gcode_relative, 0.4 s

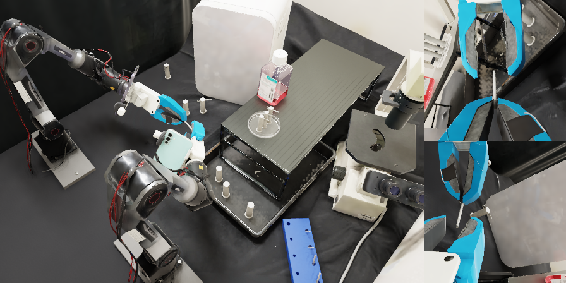R 313 -52 123, 61 75 -27, 56 -17 81, 33. L 319 -1 124, 34 -88 -35, -54 13 -83, 3. Camera -108 -562 904, 44 44 -79, 71 -71 0

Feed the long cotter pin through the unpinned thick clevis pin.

T1 G91 G1 X23.5 Y21.2 Z-23.5 A8.1 B11.4 C-1.2 S34.0
T2 G91 G1 X5.2 Y26.4 Z-8.0 A-2.2 B8.4 C6.3 S0.0
